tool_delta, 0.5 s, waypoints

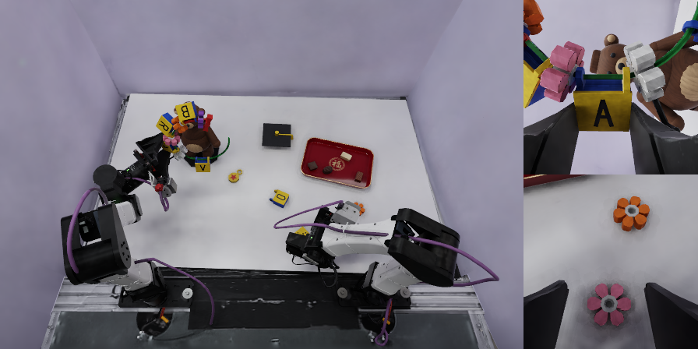R 233 902 363, 48 42 77, 85 -1 -53, 69. L -271 727 540, 74 -7 67, 19 97 -11, 43. Camera 949, 0 86 52, 100 0 0

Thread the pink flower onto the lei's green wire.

R476503508501499501501 L500500500500500500457
